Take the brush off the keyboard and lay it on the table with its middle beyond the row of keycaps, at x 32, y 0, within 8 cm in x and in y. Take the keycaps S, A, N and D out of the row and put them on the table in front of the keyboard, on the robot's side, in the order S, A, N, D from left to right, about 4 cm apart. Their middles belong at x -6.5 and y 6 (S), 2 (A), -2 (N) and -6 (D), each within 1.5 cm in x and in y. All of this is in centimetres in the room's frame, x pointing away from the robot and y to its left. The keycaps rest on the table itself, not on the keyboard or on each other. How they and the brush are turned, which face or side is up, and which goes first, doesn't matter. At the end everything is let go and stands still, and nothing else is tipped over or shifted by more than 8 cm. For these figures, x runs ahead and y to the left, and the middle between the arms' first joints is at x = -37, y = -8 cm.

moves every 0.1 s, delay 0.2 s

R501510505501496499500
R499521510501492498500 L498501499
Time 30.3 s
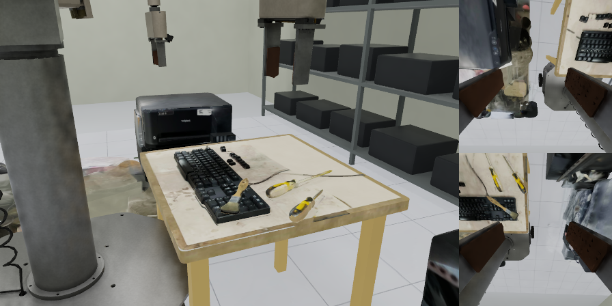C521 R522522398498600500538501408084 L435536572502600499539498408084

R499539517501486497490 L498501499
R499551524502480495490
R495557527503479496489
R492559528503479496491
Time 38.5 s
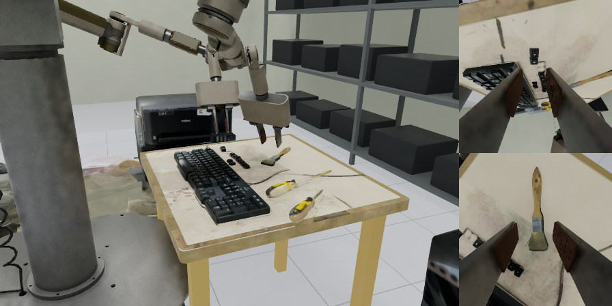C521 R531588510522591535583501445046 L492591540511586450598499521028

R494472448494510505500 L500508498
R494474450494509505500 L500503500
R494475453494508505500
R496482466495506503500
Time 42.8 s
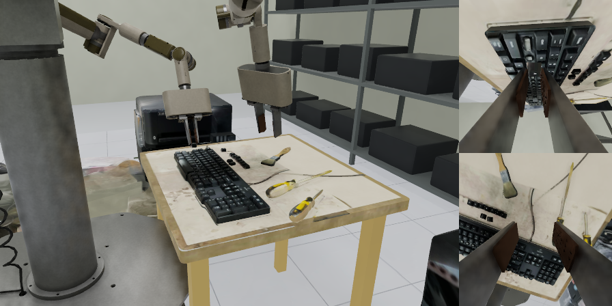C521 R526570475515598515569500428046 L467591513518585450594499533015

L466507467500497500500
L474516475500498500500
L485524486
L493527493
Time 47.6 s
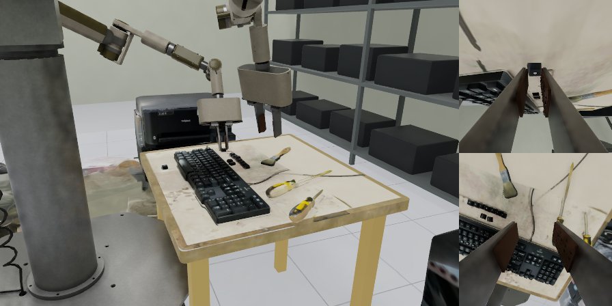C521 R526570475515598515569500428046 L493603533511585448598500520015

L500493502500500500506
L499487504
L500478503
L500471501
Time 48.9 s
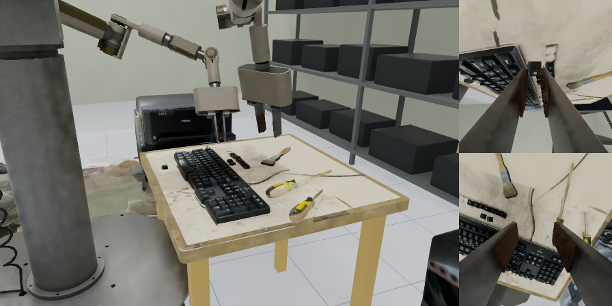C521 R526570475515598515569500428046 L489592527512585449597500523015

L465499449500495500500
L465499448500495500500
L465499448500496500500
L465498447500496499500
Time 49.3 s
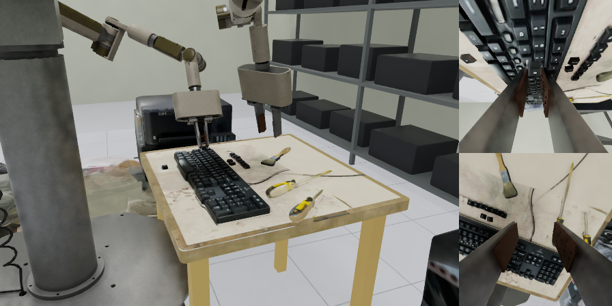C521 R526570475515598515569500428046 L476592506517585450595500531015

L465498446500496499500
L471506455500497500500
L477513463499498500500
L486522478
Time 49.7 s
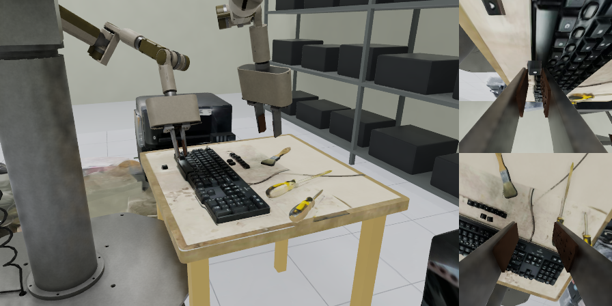C521 R526570475515598515569500428046 L462592485521585451592499538015

L493529491
L497521497
L499510499
L500504499500500500514
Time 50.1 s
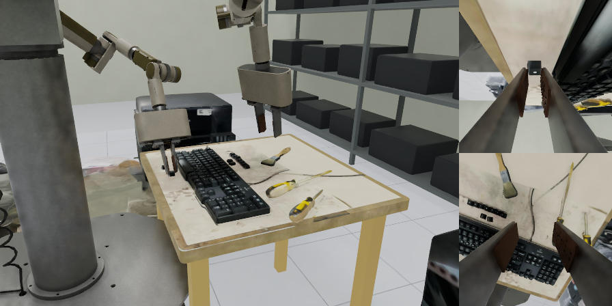C521 R526570475515598515569500428046 L457601477521585451592500540015

L500502500501500500512
hold
hold
hold
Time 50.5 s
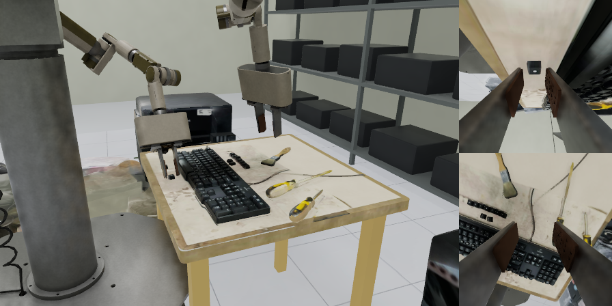C521 R526570475515598515569500428046 L457602477521585451592499539028

hold
L500488500
L500476500
L510471509
L518470518
L532482533
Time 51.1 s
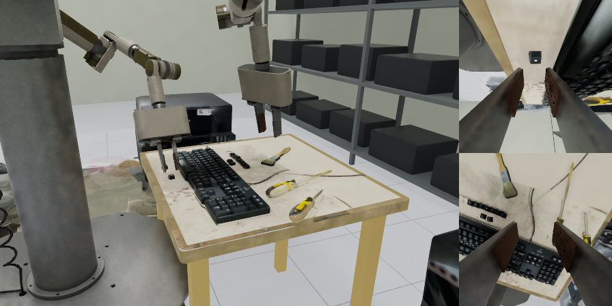C521 R526570475515598515569500428046 L457596477521585451592500539027

L542495543500501500500
L546500548
L547499547
L547499547500500500500
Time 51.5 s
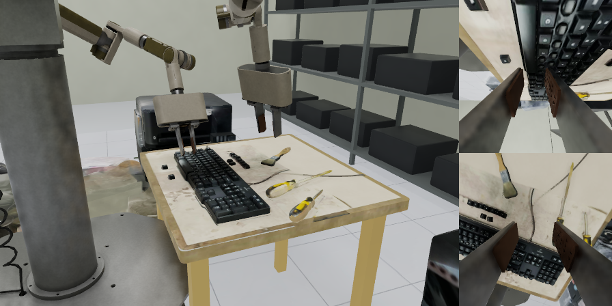C521 R526570475515598515569500428046 L471590491520585451593500538027

L546499547500501500500
L544501544
L542503541500500500500
L528512526
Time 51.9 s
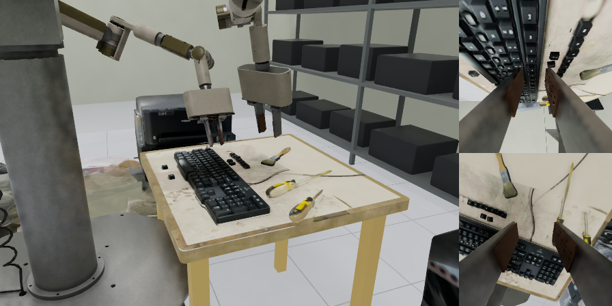C521 R526570475515598515569500428046 L490590512520585451593500537027

L515520513
L505516503
L501509500
L500504500
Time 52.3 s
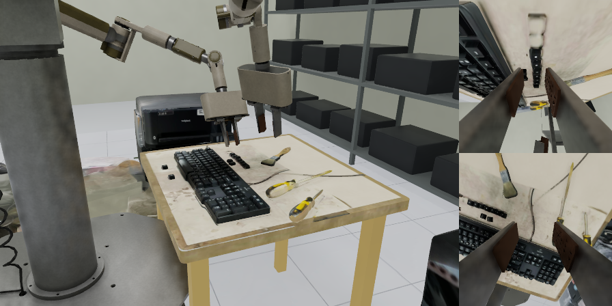C521 R526570475515598515569500428046 L501595522520585451593499537027

hold
hold
hold
L500505499
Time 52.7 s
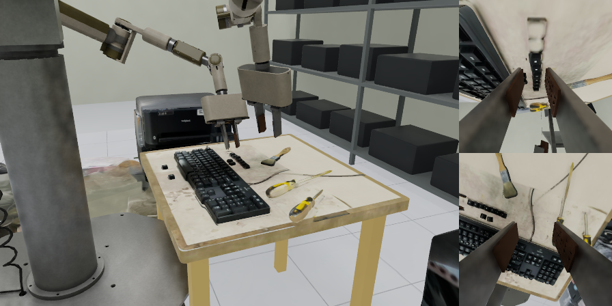C521 R526570475515598515569500428046 L500597522519585451593500537027

L501509499
L500510499
L500510500
L500508500
L500506499
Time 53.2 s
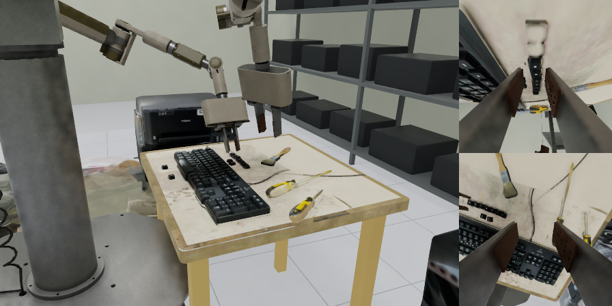C521 R526570475515598515569500428046 L501600522519585451593500537027

L500503499500501500495
L499501500500500500495
L500500500500500500492
L500500499500500500492
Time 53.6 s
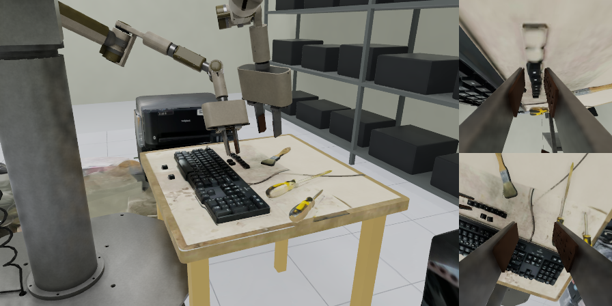C521 R526570475515598515569500428046 L501602522519585451593500536024

L500500499500500500492
L500500500500500500492
L500500500500500500493
L500500500500500500495
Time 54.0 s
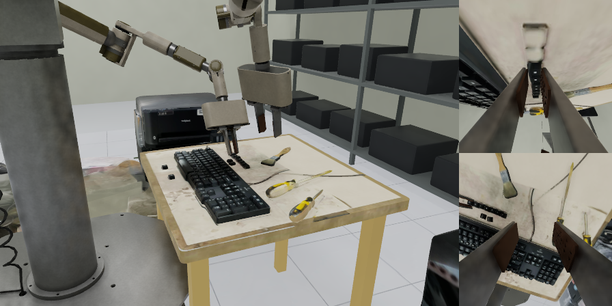C521 R526570475515598515569500428046 L501602522519585451593500536015

L500500500500500500495
L499494501500500500506
L499487504
L500477503
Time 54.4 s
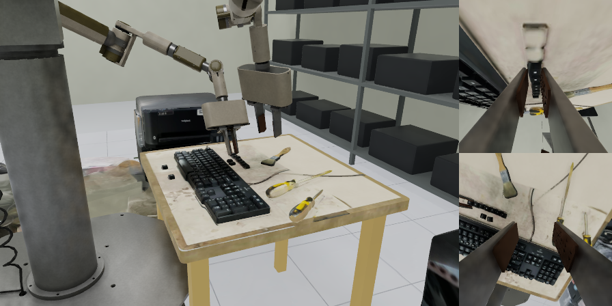C521 R526570475515598515569500428046 L501602522519585451593500536015

L500470502
L501481501
L501495501
hold
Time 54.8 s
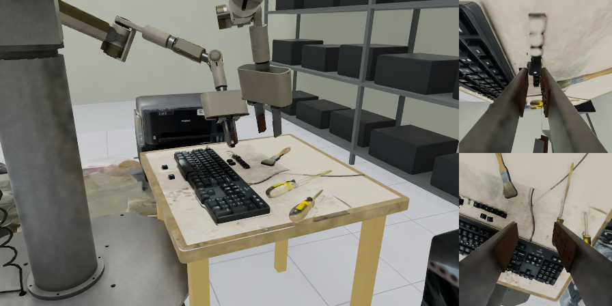C521 R526570475515598515569500428046 L501593522520585451593500536015

hold
L490500493
L480500485
L464499474
L452498465500499500500
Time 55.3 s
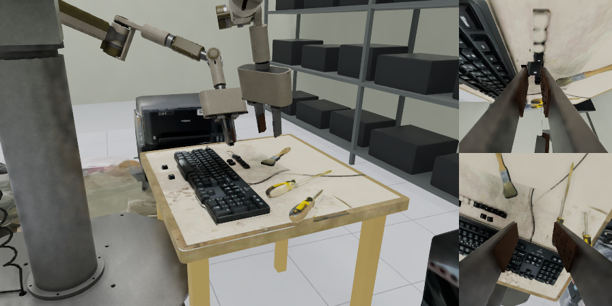C521 R526570475515598515569500428046 L498592520520585451593499537015

L446498462
L445498461500499500500
L446498461
L446499460500500499500
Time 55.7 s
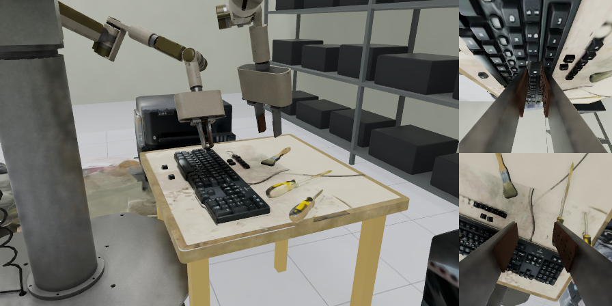C521 R526570475515598515569500428046 L478591505520585452592500538015

L453505465
L459511470499500500500
L476522483
L489531492
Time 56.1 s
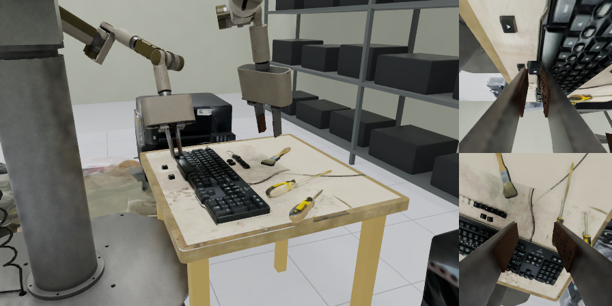C521 R526570475515598515569500428046 L458592489522585451592499539015

L496523498
L498510499
L500503500500500500514
L500502500501500500509
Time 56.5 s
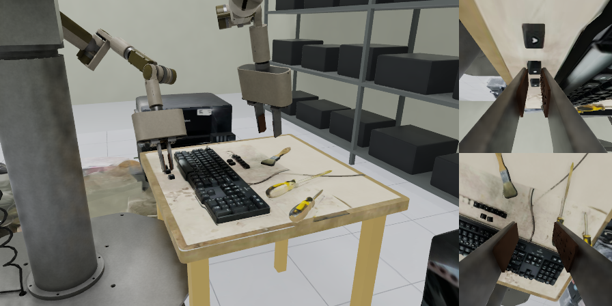C521 R526570475515598515569500428046 L453602486521585451592500540015

hold
hold
hold
hold
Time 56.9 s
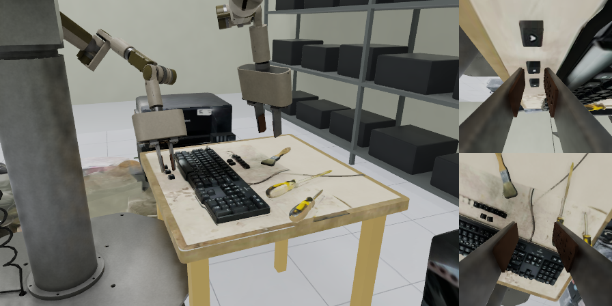C521 R526570475515598515569500428046 L453602486522585451592499540024

L500489500
L500477500
L511471505
L520470510
L536481519
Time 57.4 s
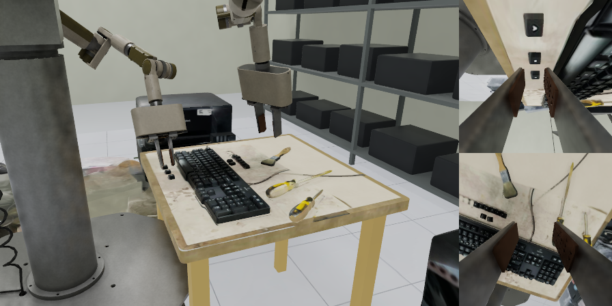C521 R526570475515598515569500428046 L454596486521585451592500540024

L550493526500501500500
L555499529
L556499528500501500500
L556499528
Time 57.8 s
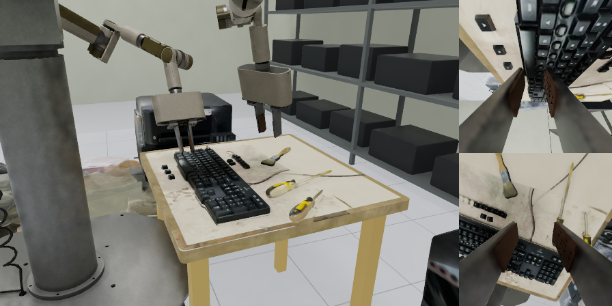C521 R526570475515598515569500428046 L470590495521585451592500539024

L557499528499501500500
L554501526
L550502524
L532511515
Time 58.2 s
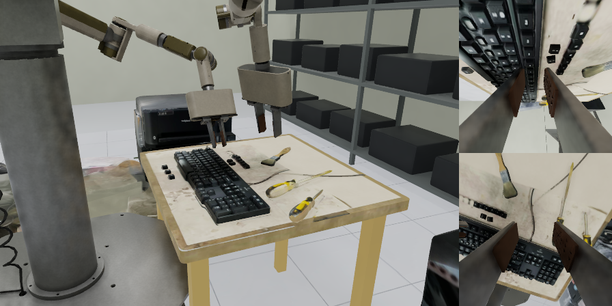C521 R526570475515598515569500428046 L493591508520585451593500537024

L517520507
L506517501
L501509499
L499503499
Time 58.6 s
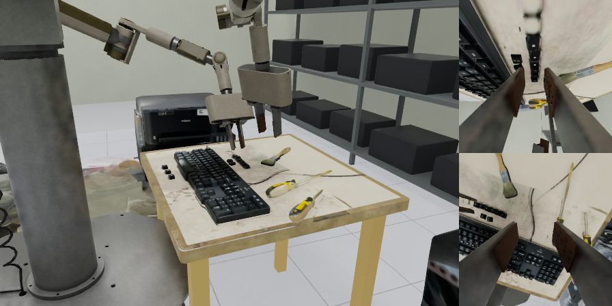C521 R526570475515598515569500428046 L505596514520585451593500537024

hold
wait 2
L500505500
L500509500
L500511500
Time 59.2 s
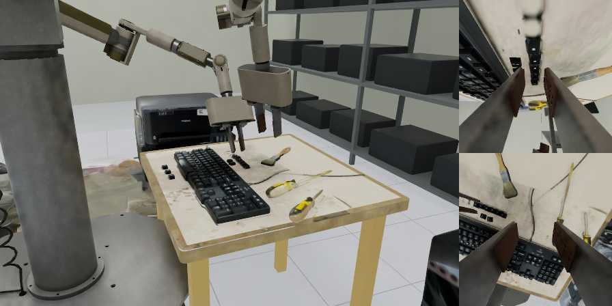C521 R526570475515598515569500428046 L505597514519585451593500537024

L500510500
L500508499
L500506499
L500503500500501500495
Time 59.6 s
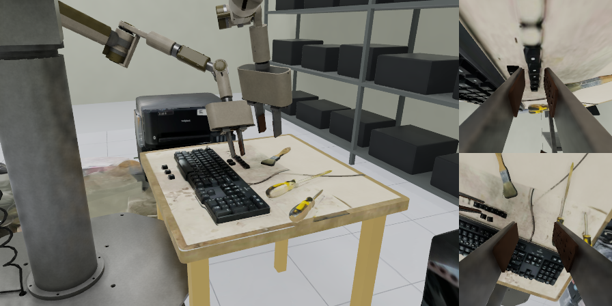C521 R526570475515598515569500428046 L505601514519585451593500537024

L500500500500501500495
L500500500500500499492
L500500500500500500492
L500500500500500500492
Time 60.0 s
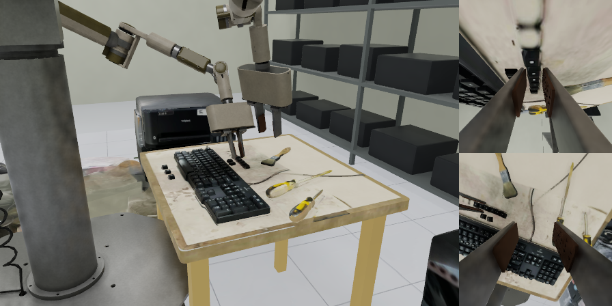C521 R526570475515598515569500428046 L505603514520585451593500536018

L501500501501500500495
L499500500500500500495
L500493501500500500506
L500487502
